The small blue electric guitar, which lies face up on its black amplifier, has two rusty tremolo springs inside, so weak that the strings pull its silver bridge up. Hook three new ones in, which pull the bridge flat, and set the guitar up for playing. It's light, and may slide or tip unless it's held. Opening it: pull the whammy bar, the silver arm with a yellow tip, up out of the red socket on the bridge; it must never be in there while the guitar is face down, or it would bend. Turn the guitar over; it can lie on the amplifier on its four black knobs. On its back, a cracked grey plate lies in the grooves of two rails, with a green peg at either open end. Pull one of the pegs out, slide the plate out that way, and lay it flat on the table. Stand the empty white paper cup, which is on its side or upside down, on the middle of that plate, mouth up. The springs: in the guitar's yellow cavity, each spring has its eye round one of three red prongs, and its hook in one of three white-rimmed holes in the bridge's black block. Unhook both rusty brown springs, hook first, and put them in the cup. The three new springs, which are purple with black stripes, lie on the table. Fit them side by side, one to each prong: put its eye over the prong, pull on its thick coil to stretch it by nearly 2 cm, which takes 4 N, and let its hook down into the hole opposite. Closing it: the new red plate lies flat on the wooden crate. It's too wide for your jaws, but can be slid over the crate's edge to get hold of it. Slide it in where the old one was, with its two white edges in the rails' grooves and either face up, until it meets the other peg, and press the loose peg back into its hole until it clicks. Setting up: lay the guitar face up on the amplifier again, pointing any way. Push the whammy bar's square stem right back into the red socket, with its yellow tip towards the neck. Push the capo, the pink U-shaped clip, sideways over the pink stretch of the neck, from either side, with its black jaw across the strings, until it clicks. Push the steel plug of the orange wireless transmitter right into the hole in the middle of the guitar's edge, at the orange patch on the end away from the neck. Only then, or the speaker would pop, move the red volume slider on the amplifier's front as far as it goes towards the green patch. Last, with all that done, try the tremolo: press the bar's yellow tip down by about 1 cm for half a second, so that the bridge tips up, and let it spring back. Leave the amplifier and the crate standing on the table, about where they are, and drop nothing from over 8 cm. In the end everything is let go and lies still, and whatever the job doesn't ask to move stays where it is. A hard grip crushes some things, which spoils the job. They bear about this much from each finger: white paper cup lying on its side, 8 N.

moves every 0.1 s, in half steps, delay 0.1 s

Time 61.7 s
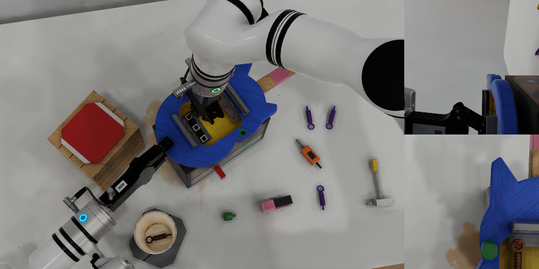C573 R499723326488599501556508417008e548619297 L487722313570500571500600500018e426675230

R507494507488504515493
R511498507493502509493
R517502512498504504493
R515502510
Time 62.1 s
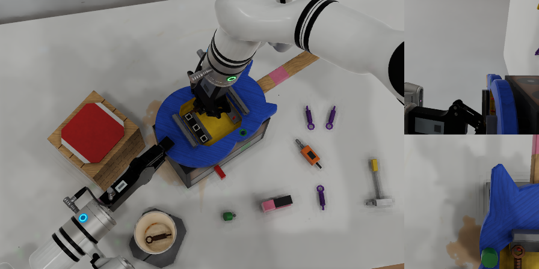C573 R500722328480598496554507416008e554621299 L487722313570500571500600500018e426675230

R515502510
R509494507
R504484502
R500472502
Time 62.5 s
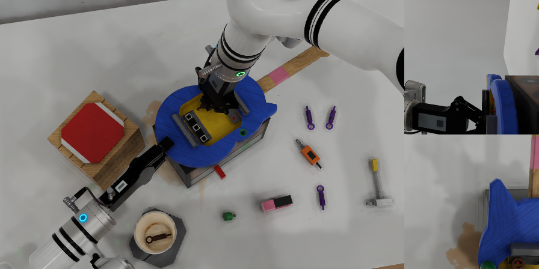C573 R503722329480598495554507416008e556621299 L487722313570500571500600500018e426675230

R498464502
R496466502
R496472502
R496482500
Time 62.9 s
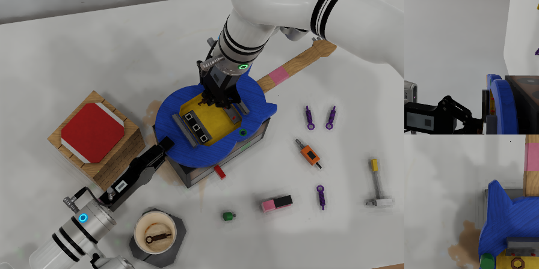C573 R504716329480598495554507416008e557618299 L487722313570500571500600500018e426675230

R496492500
R496496500
R496496500
R496496500
R496496500
hold
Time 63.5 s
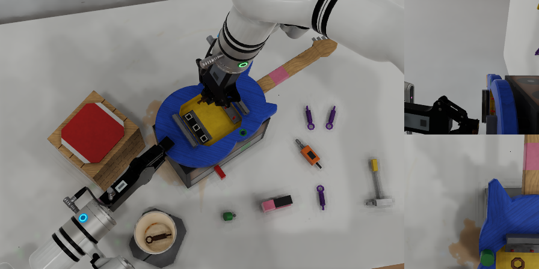C573 R503715329480598495554507416008e557616299 L487722313570500571500600500018e426675230

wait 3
R496492483
R491482467498502502493
R482472434500504500493
R473468409500506500493
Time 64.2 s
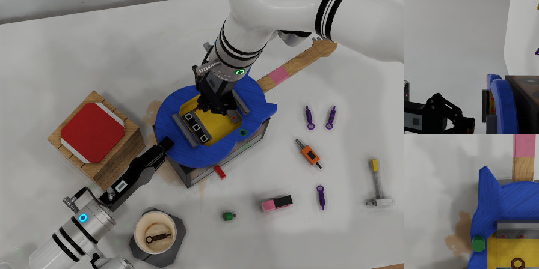C573 R501713323479598495551506414008e558613299 L487722313570500571500600500018e426675230

R459482389500500500493
R456500391500502500493
R455530389498502502493
R454552395498500502493
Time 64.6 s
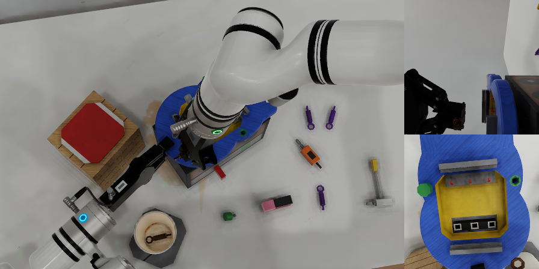C573 R493711302479598495546505411008e555603296 L487722313570500571500600500018e426675230

R456572397496498502493
R455580403494500501493
R461576422492498499493
R462568438494498499493
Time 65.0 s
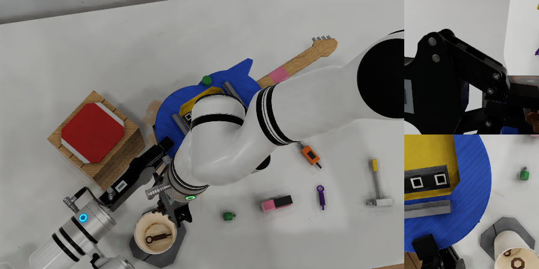C573 R484725283477597492543503410008e542606293 L487722313570500571500600500018e426675230

R477560468
R492554481
R499552494
R501552494
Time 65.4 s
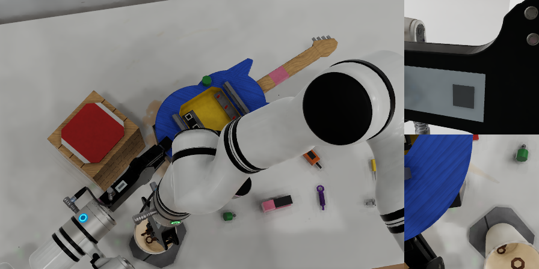C573 R480736278478597491543501410008e533615291 L487722313570500571500600500018e426675230

R503540494
R503530494
R500518498
R500508498
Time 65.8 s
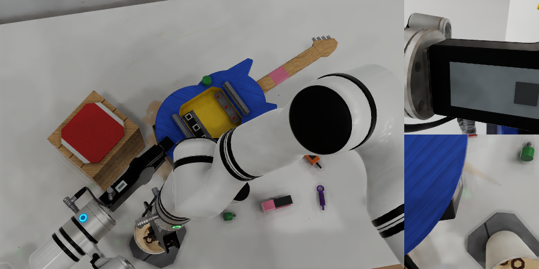C573 R480743277478597491543501410008e532620290 L487722313570500571500600500018e426675230

hold
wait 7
R500500500498500500514
R500500500498500500509
R500500500500500500506
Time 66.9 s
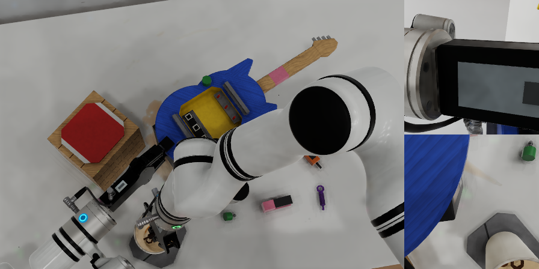C573 R480744277478597490543501410013e532621291 L487722313570500571500600500018e426675230

hold
hold
hold
R500484500
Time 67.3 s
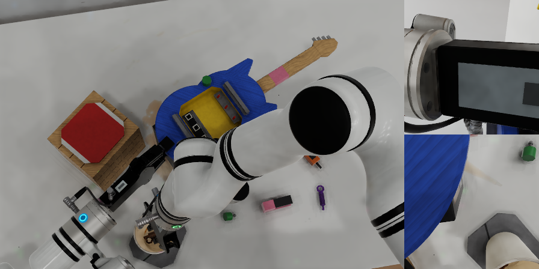C573 R480744277478597490543501410017e532621291 L487722313570500571500600500018e426675230

R500468500
R504448504
R505434507502498500500
R545454514504480498500
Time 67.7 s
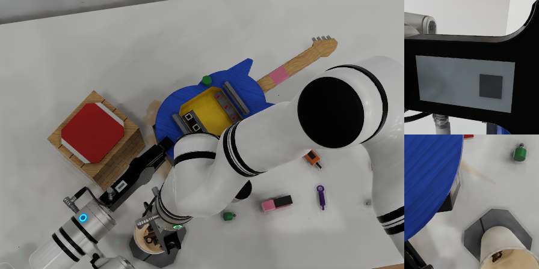C573 R481736276478597489544500410017e534616291 L487722313570500571500600500018e426675230

R584480522508464499500
R618506526507458495500
R622516524506452497500
R630526523506452497500
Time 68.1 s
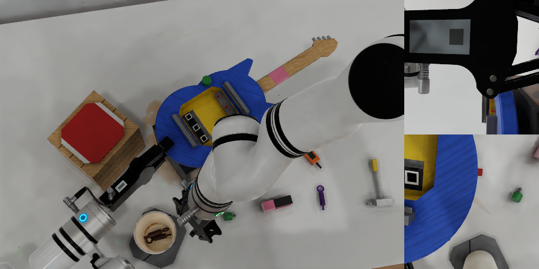C573 R499734280483598488569503428017e545610295 L487722313570500571500600500018e426675230

R627528520504450496500
R627526520504450496500
R631526521502452496500
R629528519502452496500
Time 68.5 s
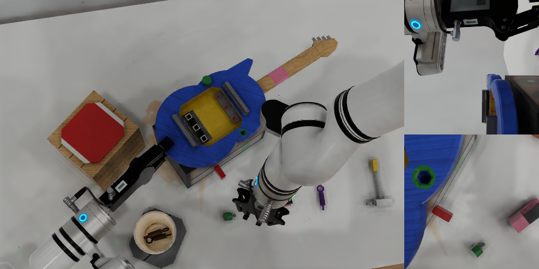C573 R525739284491599487592504462017e561612299 L487722313570500571500600500018e426675230

R631530521502454496500
R613524515500458498500
R601522518500468496500
R569514513500480496500
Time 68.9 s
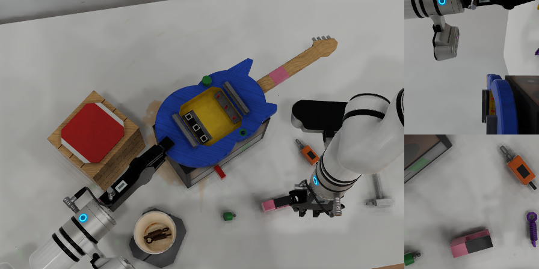C573 R549745287497599486600503498017e576615299 L487722313570500571500600500018e426675230

R541508508500492498500
R518504506
R508502503
hold
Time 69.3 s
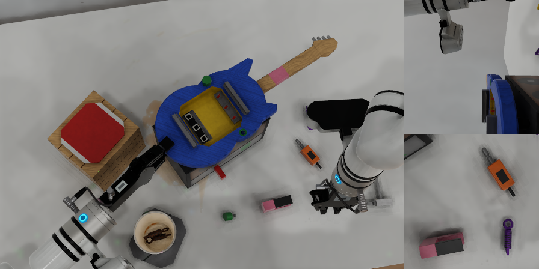C573 R556746288499599486600501505017e581616298 L487722313570500571500600500018e426675230

hold
R501512512
R500526522
R499542528
R501550530
